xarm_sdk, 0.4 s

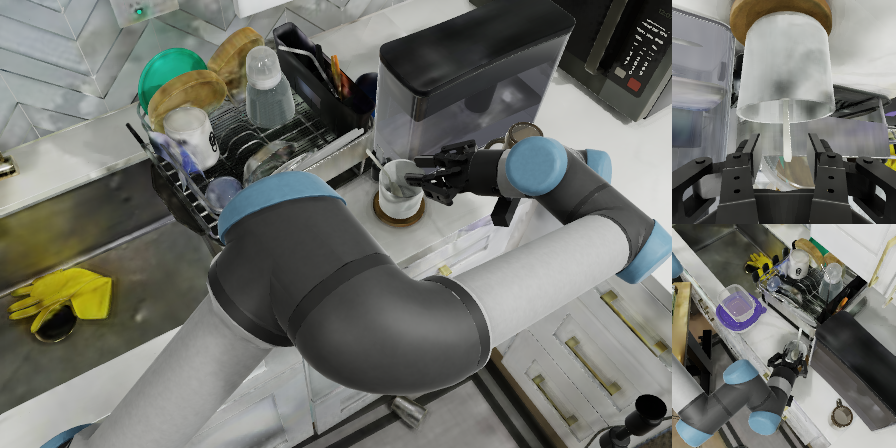R 671 -313 369, 35 82 -46, -92 39 -2, 35. Camera 25 -220 1144, 56 5 -83, 8 -100 0
arm.set_servo_cartesian([671.1, -313.5, 368.7, -178.0, 62.7, -111.1])
arm.set_gripper_position(352)

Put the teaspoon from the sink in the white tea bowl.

arm.set_servo_cartesian([646.0, -373.4, 430.8, -177.5, 62.1, -110.7])
arm.set_gripper_position(498)
